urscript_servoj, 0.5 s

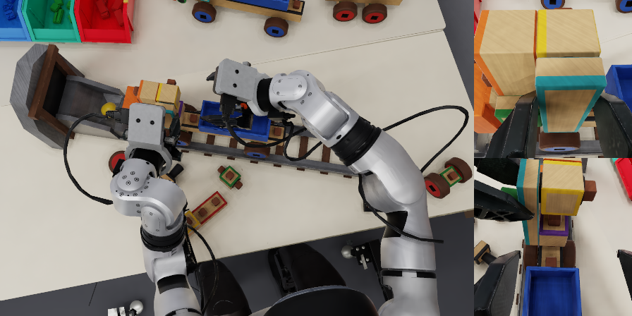R joints -93 -31 57 36 54 35 40, 395 62 187, 30 80 -52, 95 -31 8, 64. L joints -56 18 4 -16 51 91 -78, 384 140 166, 81 -29 -51, -34 -94 0, 31. Camera 138 62 822, 23 -4 -97, -17 -98 0
servoj([-1.6216, -0.5461, 0.9867, 0.6268, 0.9435, 0.6032, 0.7009]) # right
rq_move(57) # right
servoj([-0.9704, 0.3181, 0.0672, -0.2790, 0.8900, 1.5923, -1.3586]) # left
rq_move(158) # left

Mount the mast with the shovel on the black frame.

rq_move(56) # right
servoj([-0.9533, 0.3003, 0.0628, -0.2981, 0.9014, 1.5949, -1.3504]) # left
rq_move(255) # left
